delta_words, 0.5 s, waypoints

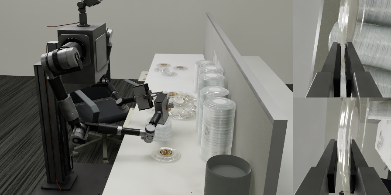R 126 650 1799, 37 -28 89, 12 96 25, 7. L 85 664 1895, 88 -32 -35, 26 94 -23, 3. Camera 894, 0 34 94, 100 0 0

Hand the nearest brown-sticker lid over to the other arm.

R left 2 down 4 near 21 tipnear 2 tipleft 1 close 7 L left 29 down 21 away 38 tipnear 1 ccw 5 tipleft 3 open 78
